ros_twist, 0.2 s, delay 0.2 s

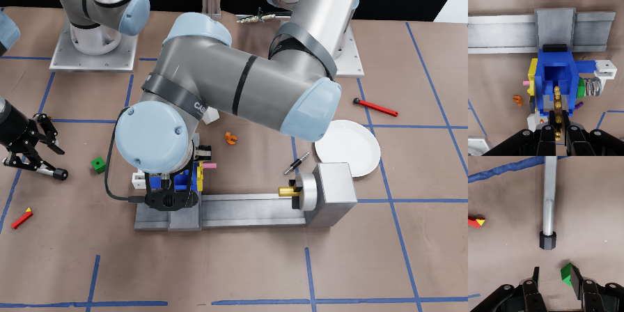R 483 -365 83, 9 35 -93, -97 24 0, 43. L 542 -55 207, -42 -1 -91, 2 -100 0, 10. Camera 869 17 792, -49 6 -87, 2 100 5

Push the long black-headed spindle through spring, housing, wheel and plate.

right_twist: {linear: {x: 0.002, y: -0.017, z: -0.012}, angular: {x: -0.05, y: 0.00, z: -0.03}}
right_gripper: {position: 0.043}
left_twist: {linear: {x: 0.000, y: 0.000, z: 0.000}, angular: {x: 0.00, y: 0.00, z: 0.00}}
left_gripper: {position: 0.000}
